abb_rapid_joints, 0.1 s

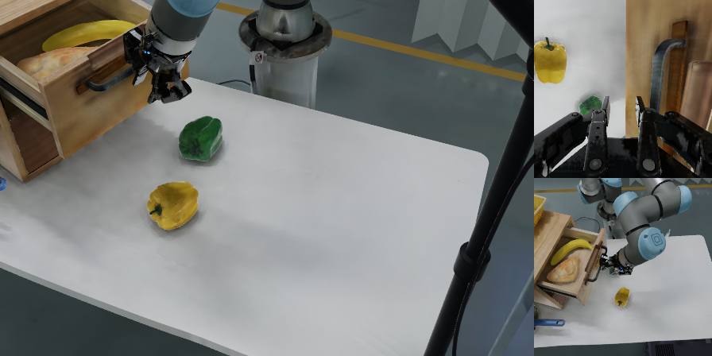R joints 141 -114 -73 -104 68 45, 539 288 250, 9 -49 -87, 17 -85 50, 36. Camera 895 1075 929, -42 -54 -73, -79 61 0
MoveAbsJ [140.6,-113.7,-73.1,-104.0,67.6,44.6], vmax, fine, tool0;
g_MoveTo 35.6;

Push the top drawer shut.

MoveAbsJ [139.0,-112.0,-75.3,-102.7,67.0,43.1], vmax, fine, tool0;
g_MoveTo 36.0;
